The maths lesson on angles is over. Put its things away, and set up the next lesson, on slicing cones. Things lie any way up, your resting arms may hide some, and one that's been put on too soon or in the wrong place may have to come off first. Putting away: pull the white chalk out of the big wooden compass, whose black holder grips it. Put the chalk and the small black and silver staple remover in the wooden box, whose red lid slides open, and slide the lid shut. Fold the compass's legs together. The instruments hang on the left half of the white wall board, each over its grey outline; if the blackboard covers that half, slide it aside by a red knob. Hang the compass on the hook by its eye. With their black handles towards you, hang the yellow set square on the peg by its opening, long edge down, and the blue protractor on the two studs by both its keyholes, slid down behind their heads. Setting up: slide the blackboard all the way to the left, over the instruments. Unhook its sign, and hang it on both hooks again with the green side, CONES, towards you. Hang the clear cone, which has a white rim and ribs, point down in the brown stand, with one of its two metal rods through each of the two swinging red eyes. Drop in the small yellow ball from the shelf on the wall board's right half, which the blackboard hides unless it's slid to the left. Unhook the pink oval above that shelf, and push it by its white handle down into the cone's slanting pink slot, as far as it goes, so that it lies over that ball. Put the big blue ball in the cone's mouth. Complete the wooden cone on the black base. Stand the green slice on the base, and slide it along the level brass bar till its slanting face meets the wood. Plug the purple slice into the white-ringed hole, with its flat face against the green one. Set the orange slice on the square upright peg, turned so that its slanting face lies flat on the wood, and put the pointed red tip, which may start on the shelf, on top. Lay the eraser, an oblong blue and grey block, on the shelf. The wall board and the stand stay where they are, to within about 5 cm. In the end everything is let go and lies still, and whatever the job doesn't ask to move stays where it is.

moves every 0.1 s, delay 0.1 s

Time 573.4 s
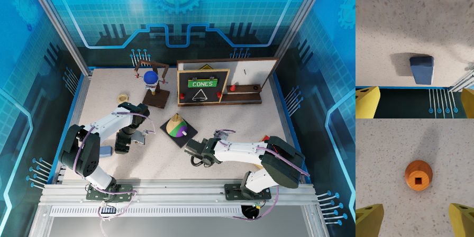C560 R547727343528579555587503451068 L434718345452587493509496400084

R506501503499499496500 L482505502507495499500
R507501502499499495500 L481511499506497500500
R508501502499499495500 L483511496504498500500
R508501501499500495500 L488508498503501499500
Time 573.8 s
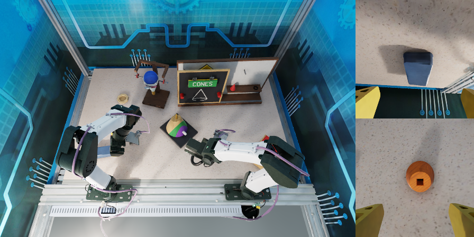C560 R547727344527579555587504451068 L425723342451586488520497402084

R508501501499500495500 L495501502504502498500
R508501501499500495500 L498497504505503498500
R508501501499500495500 L500494504504503499500
R508501501499500495500 L500493503504503499500
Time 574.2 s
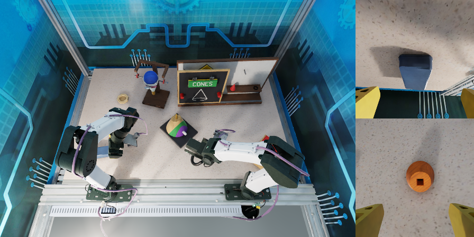C560 R547727344527579555587504452068 L423726341451586487521497402084

R508501501499500495500 L500493502504503499500
R507501501499500496500 L500493502504503499500
R506500500499500497500 L500493502503503499500
R505500499 L500492501503503499500
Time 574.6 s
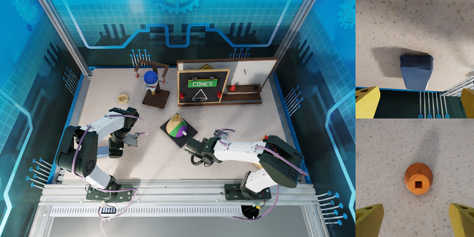C560 R548727345529578555587502451068 L423726341451586488521498402084

R504500499 L500492501503503499500
R504500499 L500492501503503499500
R504500499 L500492501503502499500
R503500499 L500492501503503499500
R504500499 L500494501503502499500
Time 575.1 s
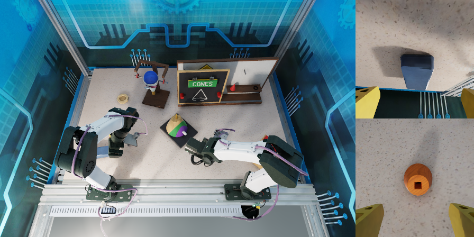C560 R548727345529578555587502452068 L423725342451586488521499402084

R503500499 L499495500
R503500499 L499496500
R503500499 L499496500
R503500499 L500496500
R503500499 L500495501
R503500499 L500495501
R502500498 L500495501
R502500499 L500495501
R502499499 L500495501
R502499499 L499496500
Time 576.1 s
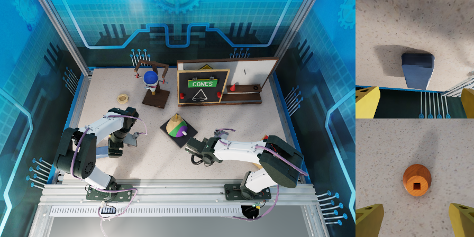C560 R548727345530578555587501451068 L423724342451587490520500402084

R502499499 L499498500
R502499499
R502499499
R502499499
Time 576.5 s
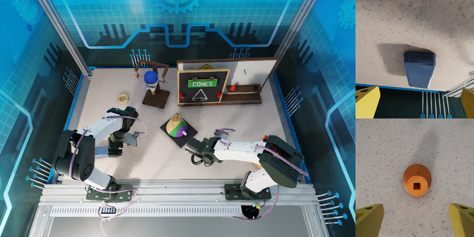C560 R548727345530578555587501452068 L423724342452587492519501402084

R501499499
hold
hold
hold
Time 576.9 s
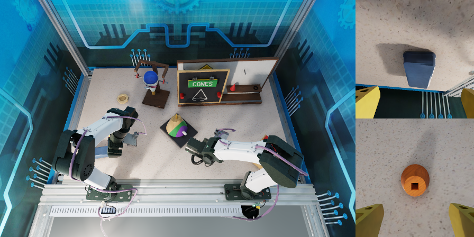C560 R549727344530578555587500451068 L423724342451587492519501402084

hold
R496504507502498502500 L499506505502501500500
R492508515503497504500 L497511510504502499500
R498517520503498503500 L491520508503502499500
R502521521503499502500 L488525506
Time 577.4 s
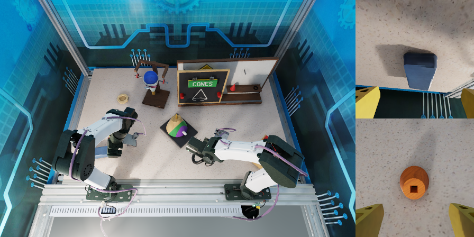C560 R549728345531578555588499452068 L423725342451587492518501402084

R501518517502499502500 L490521505
R497513514503499503500 L492519505501501500500
R493509514503499504500 L493517505
R494509512503499503500 L492518502
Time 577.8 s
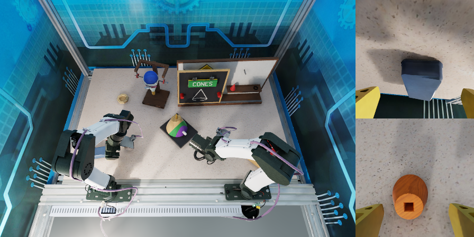C560 R553734349532578554587498451068 L418731342452587494518503402084

R495508509503499503500 L493516501499500501500
R496507508502499503500 L495514502
R497507507502500502500 L496513503
R498507507 L496512501
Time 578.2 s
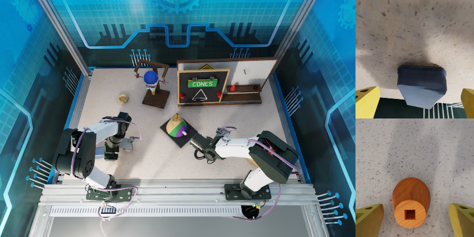C560 R553736351532577555587498452068 L416735341451587493519503402084

R497507506 L497510501
R496504505502500503500 L497510500498500500500
R494503505502500503500 L497510499
R494503505502500503500 L497510498
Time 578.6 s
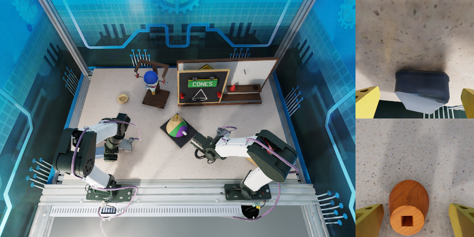C560 R554737351533577554587497451068 L415737341451587493519503402084

R494502505502500503500 L499508499
R494502505502500503500 L500506500
R494502505502500503500 L500505501
R494502505502500503500 L500505500
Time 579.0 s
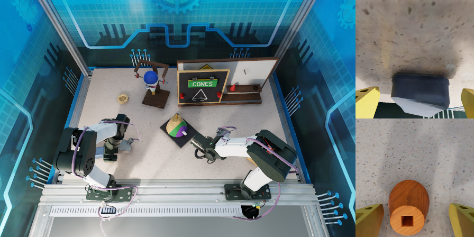C560 R554737351533577554587497451068 L414738340451587493519502402084

R494502505502500503500 L500505500
R494502505502500503500 L500505500
R494502504502500503500 L500505500
R496501503 L500505500
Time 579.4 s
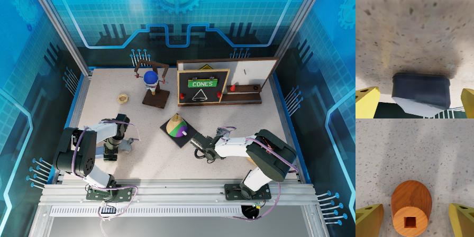C560 R554737352532577555587498451068 L414738340451587493518503402084

R498501501 L500505500
R499501500 L500503500
hold
hold
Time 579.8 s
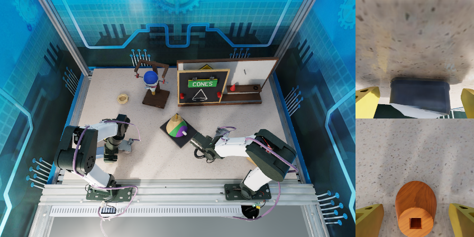C560 R553737352531577556587500451068 L414739340451587492519501402084

R500501499500500500495 L500500501500499500495
R500501499500500500495 L500500501500499500495
R500500500500500500489 L500500501500499500489
R500500500500500500489 L500500501500499500489
